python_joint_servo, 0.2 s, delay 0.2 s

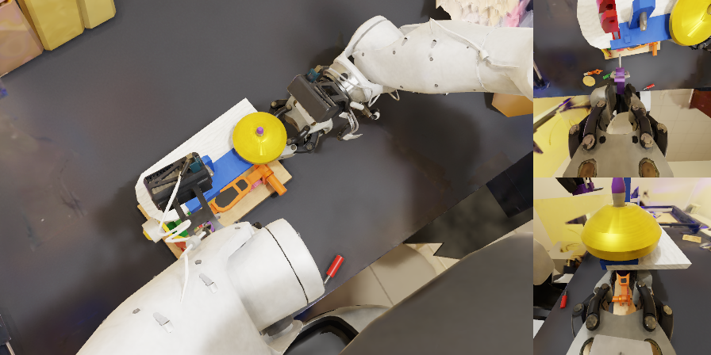R joints 1 -54 -44 -61 -48 -45 -68, 438 -101 163, -7 99 -10, 100 6 -1, 22. L joints -61 -82 38 -121 -108 45 2, 337 25 265, 36 -2 -93, -7 -100 -1, 12. Camera 208 46 1001, 22 -15 -96, -56 -83 0
right.servo_j([0.015, -0.937, -0.774, -1.060, -0.839, -0.778, -1.185])
right.gripper.move(0.022)
left.servo_j([-1.067, -1.432, 0.666, -2.104, -1.892, 0.785, 0.033])
left.gripper.move(0.012)

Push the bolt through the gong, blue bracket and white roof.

right.gripper.move(0.000)
left.servo_j([-1.073, -1.679, 0.630, -1.836, -2.046, 0.815, -0.054])
left.gripper.move(0.000)
